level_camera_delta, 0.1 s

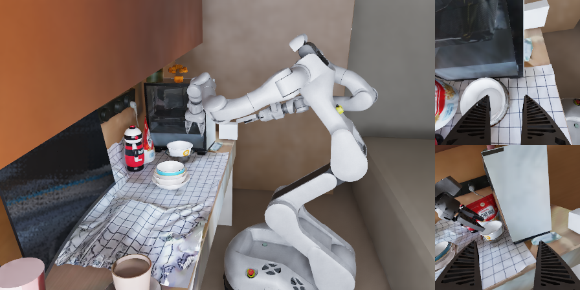R 136 621 2086, -89 37 27, 39 28 88, 119. L -123 669 2042, -6 86 51, 98 16 -15, 68. Base. Camera 850, 0 34 94, 100 0 0

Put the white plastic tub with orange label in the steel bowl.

R500500500 L500495498500500500501 B500500500
